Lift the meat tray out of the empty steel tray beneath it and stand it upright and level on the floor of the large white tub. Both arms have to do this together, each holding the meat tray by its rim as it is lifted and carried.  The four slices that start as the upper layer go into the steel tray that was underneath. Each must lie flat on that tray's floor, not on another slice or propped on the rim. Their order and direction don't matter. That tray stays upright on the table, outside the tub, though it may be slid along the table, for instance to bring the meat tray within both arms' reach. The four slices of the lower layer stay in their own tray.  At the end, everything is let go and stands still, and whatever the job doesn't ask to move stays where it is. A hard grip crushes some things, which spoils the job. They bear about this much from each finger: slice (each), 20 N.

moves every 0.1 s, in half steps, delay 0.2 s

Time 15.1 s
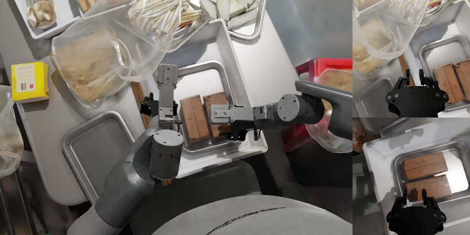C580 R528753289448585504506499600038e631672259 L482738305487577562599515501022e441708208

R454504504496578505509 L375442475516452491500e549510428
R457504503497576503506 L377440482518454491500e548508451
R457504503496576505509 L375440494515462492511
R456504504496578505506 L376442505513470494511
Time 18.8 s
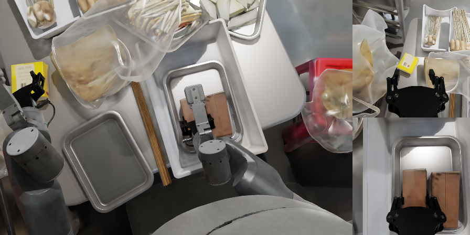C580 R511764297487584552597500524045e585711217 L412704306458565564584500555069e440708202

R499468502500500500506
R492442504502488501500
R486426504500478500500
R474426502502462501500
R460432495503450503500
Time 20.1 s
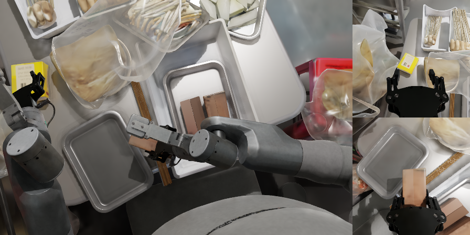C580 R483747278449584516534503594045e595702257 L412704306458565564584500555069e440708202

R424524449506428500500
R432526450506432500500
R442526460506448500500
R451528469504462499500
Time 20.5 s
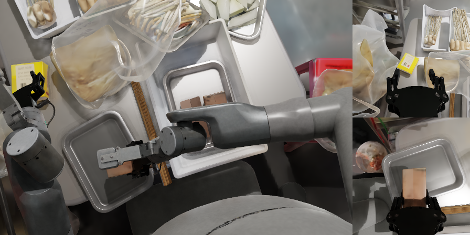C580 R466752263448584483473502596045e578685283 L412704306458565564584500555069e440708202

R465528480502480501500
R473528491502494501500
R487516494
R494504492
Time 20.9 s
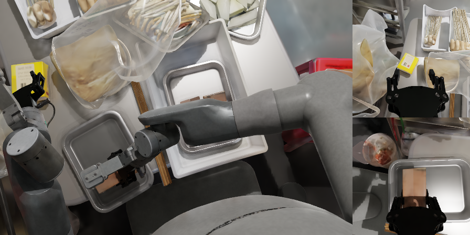C580 R458758258453584474452500588045e564679286 L412704306458565564584500555069e440708202

R497500495
R497498495
R497498495
R497498495
R497500497
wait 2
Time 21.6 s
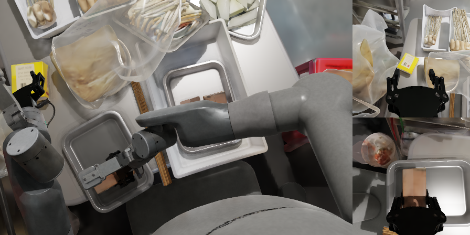C580 R456760257453584474452500588045e562680286 L412704306458565564584500555069e440708202

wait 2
R503518497
R504534495500496500500
R504542495
R501542498
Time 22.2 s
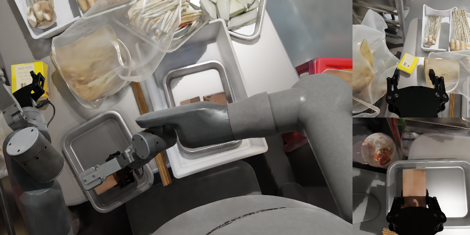C580 R456762257453584474451500587045e562681285 L412704306458565564584500555069e440708202

R501528498
R503514499
R500504500500500500521e504510493
R500502500500500500521e504510493
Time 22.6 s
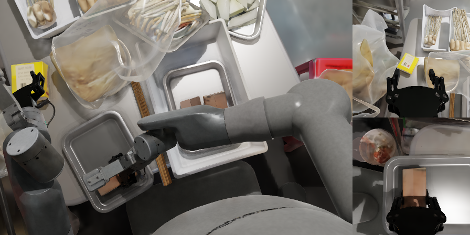C580 R457769256454584473450500587044e561683283 L412704306458565564584500555069e440708202

R499500502500502500514
R501502504
R501500504
R501500504
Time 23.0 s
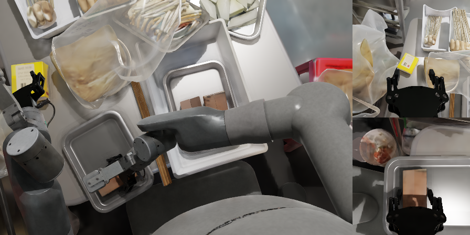C580 R457769256454584473449500586064e561684282 L412704306458565564584500555069e440708202

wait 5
R502484501
R504466501
R508436507499504502500
R513416511499508502500
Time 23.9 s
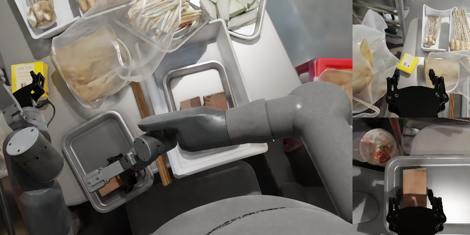C580 R457767256454585473450500587065e562684283 L412704306458565564584500555069e440708202

R528434524500528500500
R540460537502544501500e579544472
R561478539497562501500e598576434
R570480542495576503500
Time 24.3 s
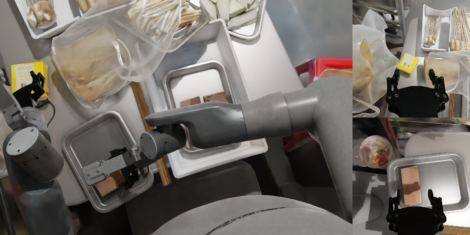C580 R461754261450585482464499593065e571684283 L412704306458565564584500555069e440708202

R581484542496578501500
R582486540493580502500
R596492542493580502500
R609498545493580502500
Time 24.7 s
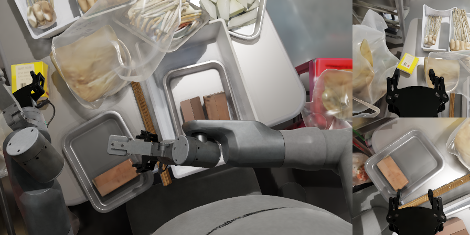C580 R476749274447584513518497598065e588700263 L412704306458565564584500555069e440708202

R618506546493576502500e532518365
R621510547493572502500e529502394
R623510556497570501500
R618510552497570501500
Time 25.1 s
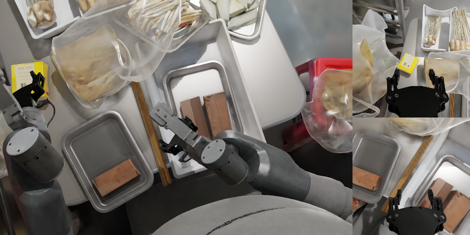C580 R496747284459584535564499577065e595709235 L412704306458565564584500555069e440708202

R597524537497556501500
R577538523497544503500
R554538514498528499500
R532528506498518499500
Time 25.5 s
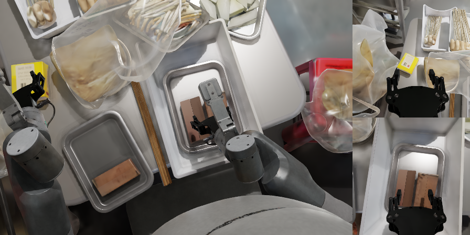C580 R521751297481584551594500535065e597708218 L412704306458565564584500555069e440708202

R512514502500508500500
R503504499
hold
R497502497
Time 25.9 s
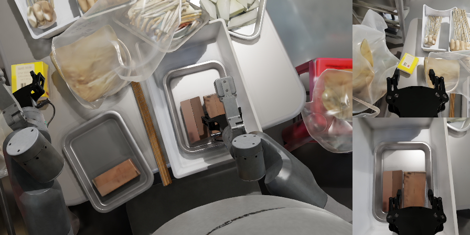C580 R528755299487584553597500524065e598707215 L412704306458565564584500555069e440708202

R497502497
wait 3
R500518500
R500534500
R500542500498498499500
R499540502
R501524504500498500494
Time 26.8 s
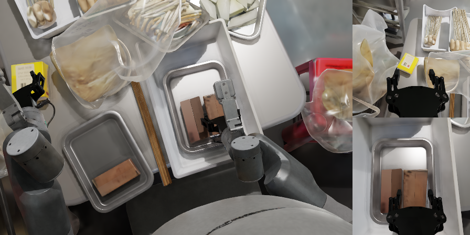C580 R527760298487584552597500524065e599707215 L412704306458565564584500555069e440708202

R501510503500498500494
R501502504502500501488
R499500502502500501488
R499500502500500500488
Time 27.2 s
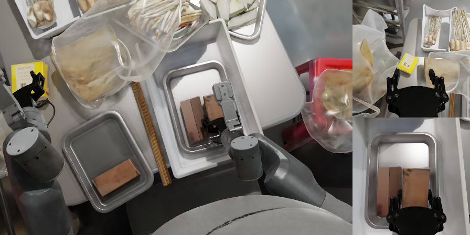C580 R527764298486584552597500525059e600707216 L412704306458565564584500555069e440708202

R499500502500500500490e491502495
R500500500500500500493
R500500500500502500495
hold
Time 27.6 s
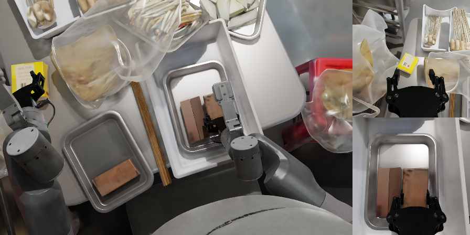C580 R527764299486584552597500526048e600707216 L412704306458565564584500555069e440708202

hold
R500500500500500500506
hold
R500482500
R499466502
R492438506500488500500
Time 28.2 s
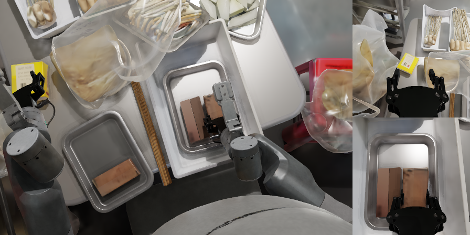C580 R527764299487584552597500525047e599707216 L412704306458565564584500555069e440708202

R485420506500474500500
R466420508504460501500
R449434502504452501500
R414462486504440501500
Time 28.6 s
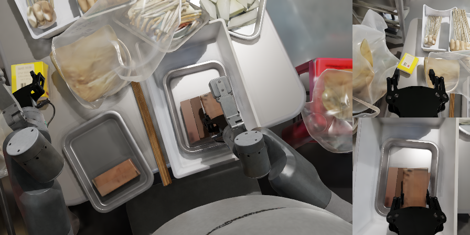C580 R525753298480585548592500538047e600707219 L412704306458565564583500555069e440708202

R386482477504432501500e518486637
R376494473504428499500e501474663
R374492479507426498500
R372494479507424498500
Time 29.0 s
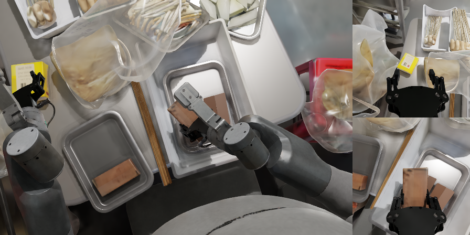C580 R505747292459585533566503575047e602705239 L412704306458565564583500555069e440708202

R370494480506424500500
R372504480506422500500
R376514480508420501500
R388522482509424499500
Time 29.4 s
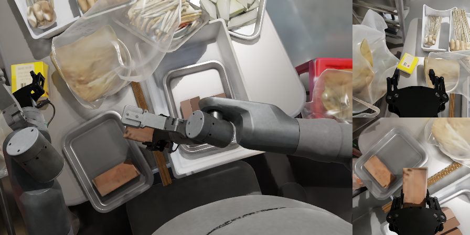C580 R481748284447584509522503597047e594696268 L412704306458565564583500555069e440708202

R398524483507430498500
R418524487506446500500
R434524491504460499500
R456530492503480499500
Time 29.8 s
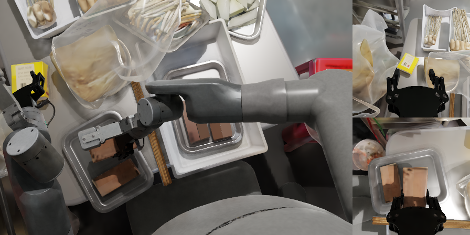C580 R457753276449584480466502594047e568678288 L412704306458565564583500555069e440708202

R468530496503494499500
R487520496
R496506494e498512493
Re506510496
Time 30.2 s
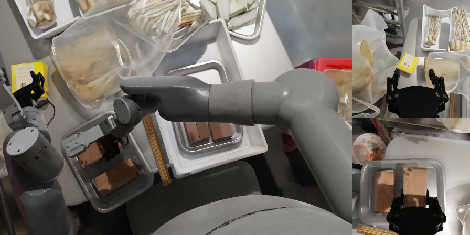C580 R447759275454584473450500587047e552675286 L412704306458565564583500555069e440708202

hold
hold
hold
R501516503
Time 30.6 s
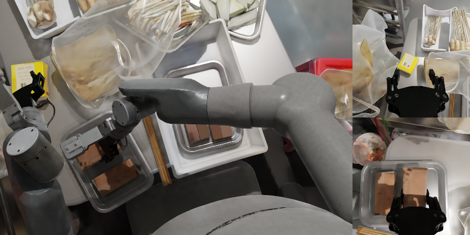C580 R446759274454584473450500586047e551677284 L412704306458565564583500555069e440708202

R501534503
R501544498
R499544496
R499528496
R500514494
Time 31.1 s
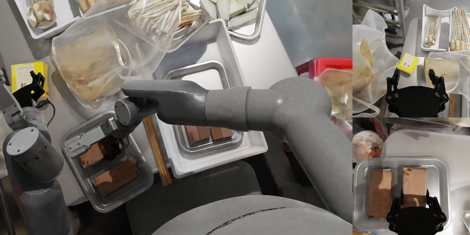C580 R447766275454584473450500587047e550679282 L412704306458565564583500555069e440708202

R497504495501500503518e503512492
R499502497502500501518e504510495
R499500496498500499512
hold
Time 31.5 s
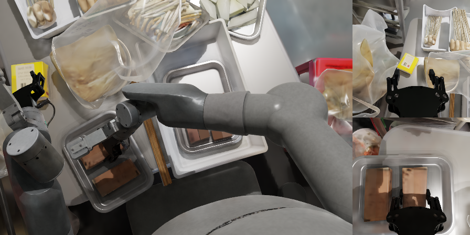C580 R447768275453585474450499587057e549681281 L412704306458565564583500555069e440708202

hold
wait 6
R502486501
R504470501
R512438508500504500500
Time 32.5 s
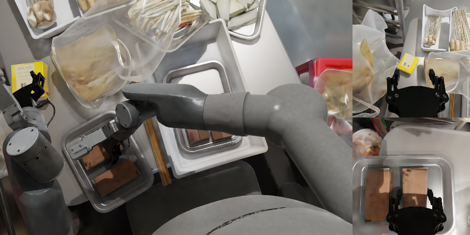C580 R447768275454585473450500587064e549681280 L412704306458565564583500555069e440708202

R522414511502508501500
R549410518501520503500
R573418522501532503500
R581434523500534500500e611526497
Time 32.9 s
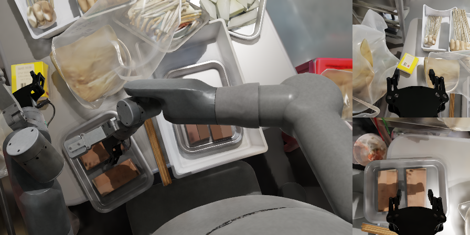C580 R449757274453585474452501588064e555678285 L412704306458565564583500555069e440708202

R574444512500530500500e592532482
R551462506499522502500
R533478503497512501500
R516492501498506499500
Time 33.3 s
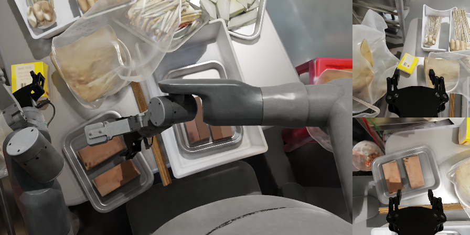C580 R463742278448585487474499597064e576682286 L412704306458565564583500555069e440708202

R506498502
hold
hold
hold
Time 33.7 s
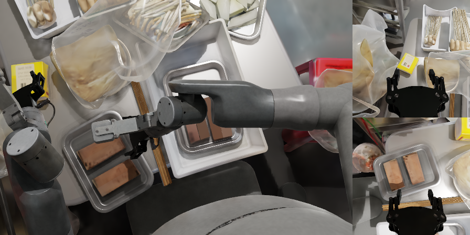C580 R467740279447584489479500598064e581683285 L412704306458565564583500555069e440708202

hold
hold
hold
hold
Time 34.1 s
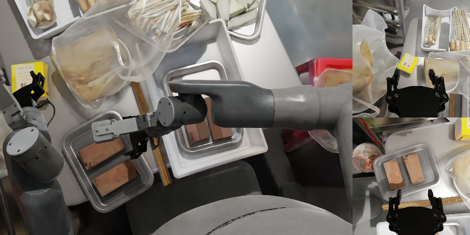C580 R467740279447584489479500598064e581683285 L412704306458565564583500555069e440708202

hold
hold
hold
hold
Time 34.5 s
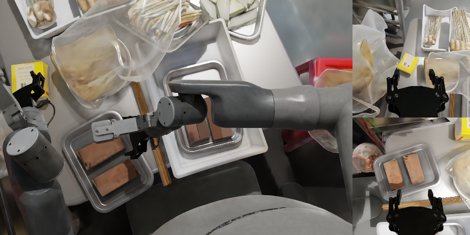C580 R467740279447584489479500598064e581683285 L412704306458565564583500555069e440708202

hold
hold
hold
hold
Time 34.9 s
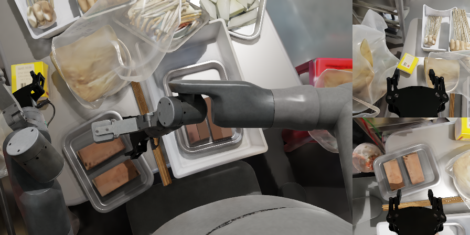C580 R467740279447584489479500598064e581683285 L412704306458565564583500555069e440708202

done
